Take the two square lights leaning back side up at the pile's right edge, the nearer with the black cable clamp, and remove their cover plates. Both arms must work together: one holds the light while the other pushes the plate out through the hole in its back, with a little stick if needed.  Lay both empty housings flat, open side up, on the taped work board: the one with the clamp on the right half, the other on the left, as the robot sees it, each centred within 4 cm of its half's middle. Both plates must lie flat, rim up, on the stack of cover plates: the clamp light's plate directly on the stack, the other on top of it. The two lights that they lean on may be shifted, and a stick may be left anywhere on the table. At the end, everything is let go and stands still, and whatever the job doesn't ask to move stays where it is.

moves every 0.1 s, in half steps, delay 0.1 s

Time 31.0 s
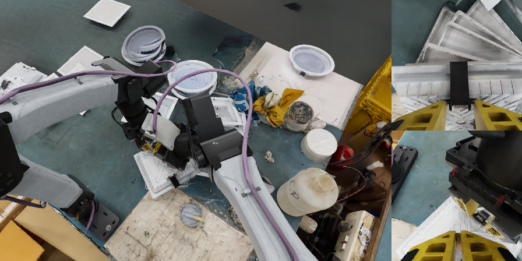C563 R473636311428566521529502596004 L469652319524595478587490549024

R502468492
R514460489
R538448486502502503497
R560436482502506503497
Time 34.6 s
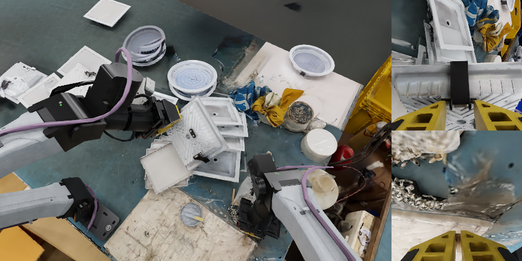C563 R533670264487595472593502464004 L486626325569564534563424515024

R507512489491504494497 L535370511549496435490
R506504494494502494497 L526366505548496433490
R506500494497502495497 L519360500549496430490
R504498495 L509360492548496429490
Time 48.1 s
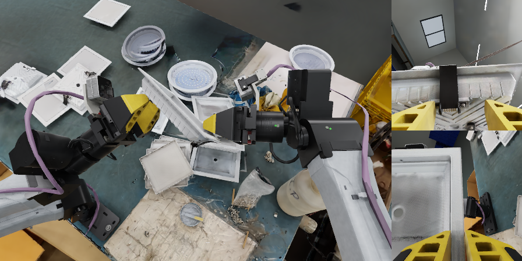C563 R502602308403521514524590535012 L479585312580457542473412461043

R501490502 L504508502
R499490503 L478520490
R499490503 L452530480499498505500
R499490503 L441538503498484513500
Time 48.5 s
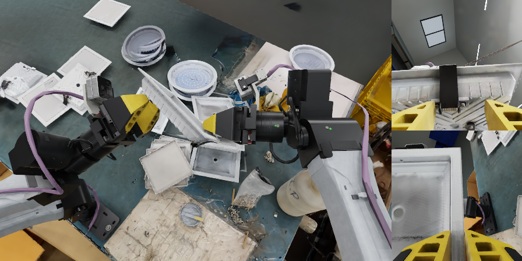C563 R502602308403521513524590535012 L478585311580457542473412461043

R501492502 L446542535496470521500
R511502507509502495490 L471554572490460534500
R522510513515500491490 L478554584489456540500
R523536503527498483490 L468530578494456536500
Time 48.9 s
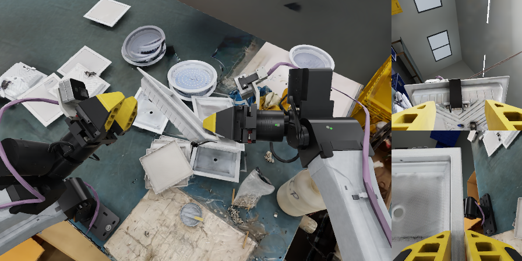C563 R502601309403520514524589539012 L468587316573459554483412456043

R526570493532498476490 L463522577496456535500
R521600478532498471490 L454522575495454534500
R517606466536496466490 L451522572493456535500
R515588460543492467490 L448522569491456536500
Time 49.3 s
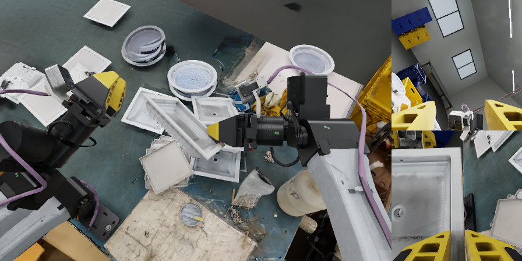C563 R505615308405529514532580551012 L460588329561471574509410457043

R513564459553488468490 L446520568491458536500
R509532469546490476490 L463520546492470529500
R508538467544488476490 L464522545490472530500
R507550465541486475490 L464522545488472533500
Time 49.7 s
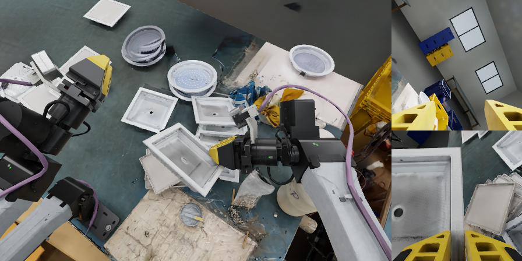C563 R506625304408537516538566565012 L454589337551480584526411462043

R507548465533488477490 L463518544490474530500
R507554458532486476490 L464520545488474533500
R507556454535484474490 L464524545485476537500
R505544455531486478490 L470520539486478534500
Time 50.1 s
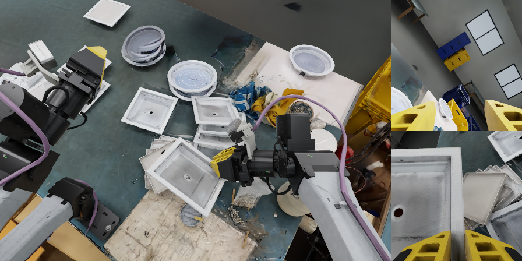C563 R508634300411543516539551576012 L450590344543490590542414470043

R507542446532482476490 L471522541484480538500
R510544440534480475490 L474528542481482542500
R509536443529482478490 L474526537484484535500
R513536433526480477490 L474530537484486538500
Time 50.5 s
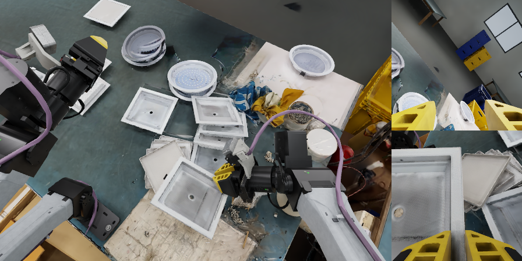C563 R510642293415550516537536586012 L447591351536502593557420480043

R518536430528476476490 L473532536481486542500
R518532430522478479490 L475522532484488538500
R523534423521478480490 L473524533484490538500
R523538415518478480490 L469530530482490539500
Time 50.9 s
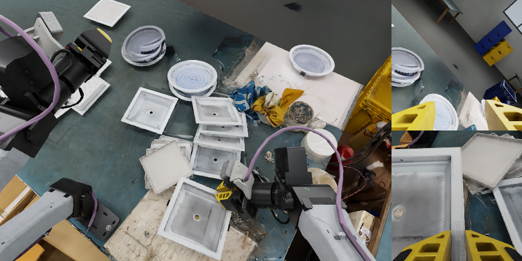C563 R511648284419556514529518594012 L445593358530516594571431489043

R526538409516478481490 L469528530482490539500
R525538407515480482490 L469532533478492541500
R524540405513482483490 L467534534478492544500
R519534416508486486490 L467534527479492539500
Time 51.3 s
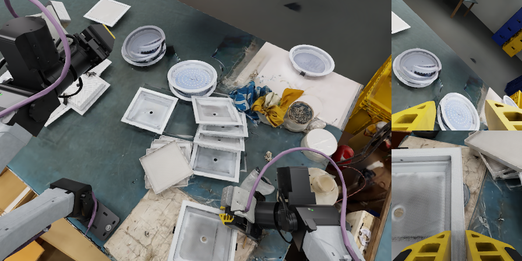C563 R514654272422561512520506598012 L443598365524531592583444497043

R514536416504490491490 L465532524478494541500
R512536413500496496490 L460534527477496542500
R510532421 L464530525478496537500
R507536446495500496490 L462540526476498541500
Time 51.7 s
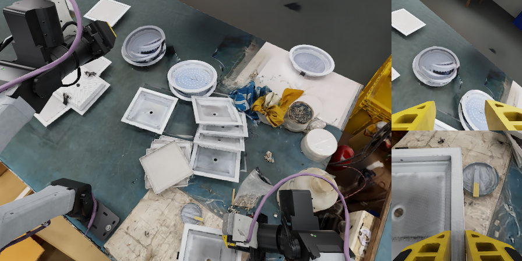C563 R516658262423563511516503599012 L440600370518541590590456502043

R505538474 L459546525471500544500
R505542481 L452550532466500549500
R505546478492500498490 L447554532463502551500
R504538476487502498490 L447560528461506552500
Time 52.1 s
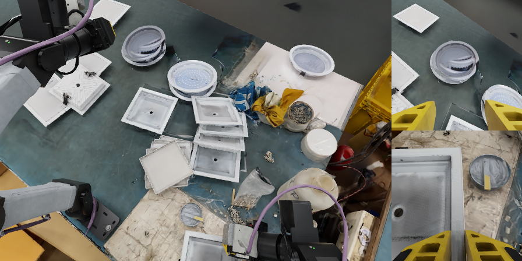C563 R516662260423563513515499599012 L435606378509556582597477505043

R503528475487502498490 L445562522459508551500
R503518475487502498490 L445564517458510549500
R504518472487502498490 L443564514456512548500
R503518470485502498490 L441566510454514547500
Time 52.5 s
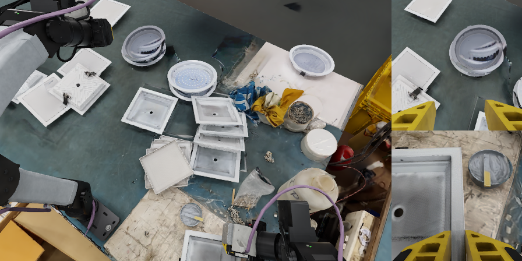C563 R516664261423563513515498599012 L430613384500568573600496503043

R505518469485502498490 L441568508453514545500
R505514474487502498490 L441570503451516542500
R502510480490502499490 L440572497450518540500
R502506487493500500490 L436572492447520537500
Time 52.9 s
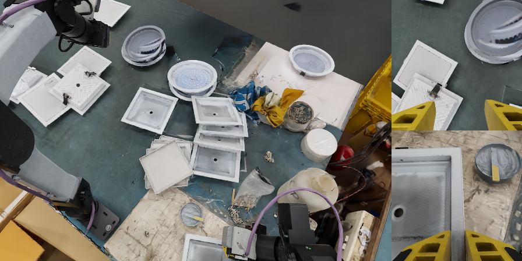C563 R516665259424564511516501599012 L422623390491582557598516493043

R501504490 L437570489447522537500
R500504493 L440572485445524533500
L439572481443526533500
L442570474444524527500
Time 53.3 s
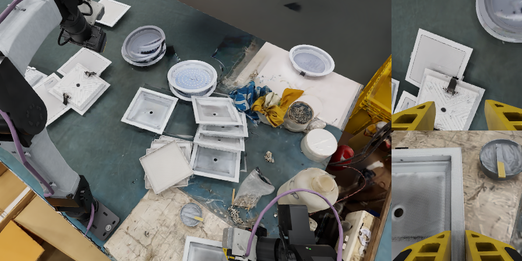C563 R516666257424564510516504599012 L415631393484589543594526480043

L446562470449522524500
L453552465453520519500
L466534467464514515500
L471530468468512513500
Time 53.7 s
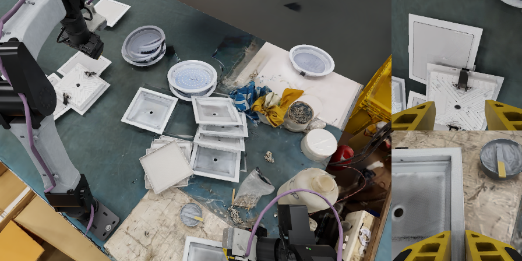C563 R516666257424564510516504599012 L409639394479594528589530465043

L473528467471510511500
L472530470471508511500
L471530471470508509500
L472530470472506508500
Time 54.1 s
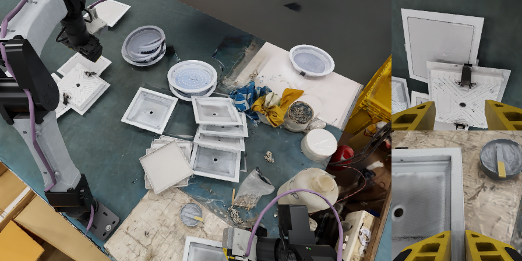C563 R516666257424564510516504599012 L407642393478595522586530458043

L474528469472506508500
L474526469473506509500
L478522471476504507500
L481518469480502505500
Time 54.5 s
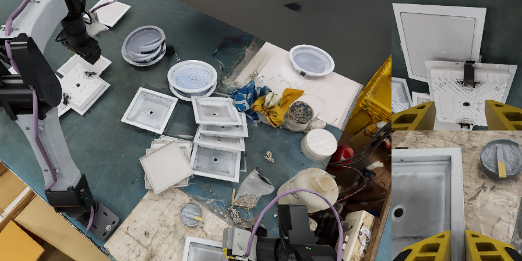C563 R516666257424564510516504599012 L405644393476596516583529453043

L483514468482502504500
L485512472484500505500
L485512472484500505500
L486512473484500505500
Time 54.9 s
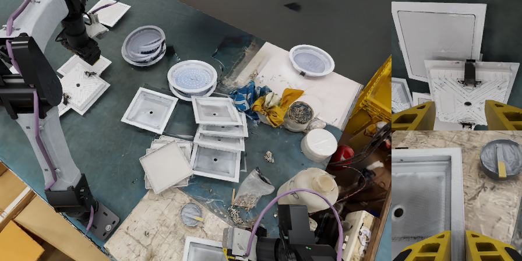C563 R516666257424564510516504599012 L404645393476596515583528451043

L487512475486498504500
L491510482489498502500
L496504490
L500500496
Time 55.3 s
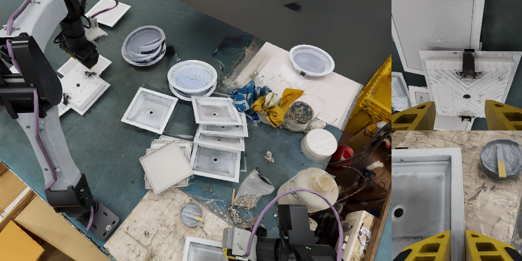C563 R516666257424564510516504599012 L403646390474596509583527450043

hold
hold
L502498503
L502498503
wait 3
R501500502502500499515
R501500502502500499515
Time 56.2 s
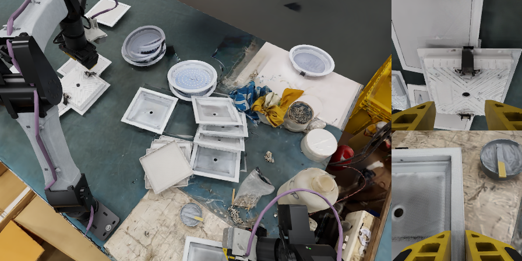C563 R516666257424564510516504599012 L403646389474596508583526450043

R501498502500500500512
R500494500
R497494499
R497494499
